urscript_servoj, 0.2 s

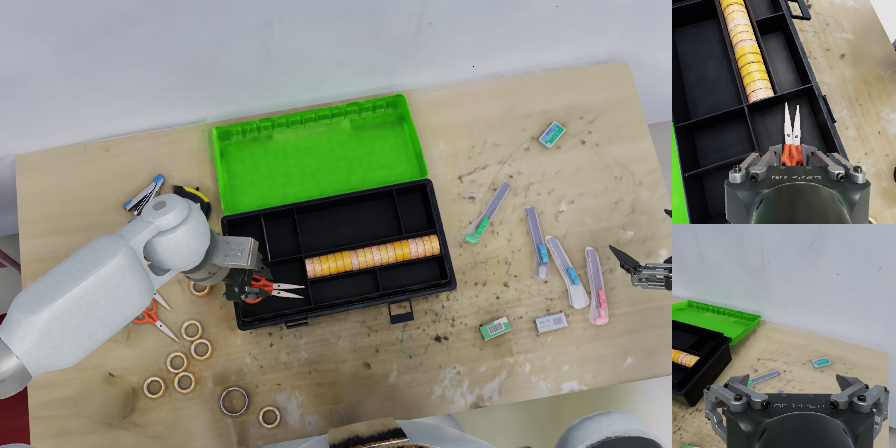R joints -108 65 85 112 15 -27 -65, 301 -468 255, 76 30 -57, 36 -93 -2, 102. L joints 14 -40 54 -100 -7 26 58, 354 92 90, -11 -35 -93, -95 31 0, 25. Camera 95 28 1340, 26 -5 -96, -19 -98 0
servoj([-1.8859, 1.1280, 1.4913, 1.9575, 0.2677, -0.4668, -1.1425]) # right
rq_move(0) # right
servoj([0.2504, -0.7034, 0.9451, -1.7372, -0.1212, 0.4562, 1.0111]) # left
rq_move(193) # left

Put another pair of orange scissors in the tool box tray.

servoj([0.2166, -0.6813, 0.9299, -1.7805, -0.1351, 0.4831, 1.0477]) # left
rq_move(195) # left
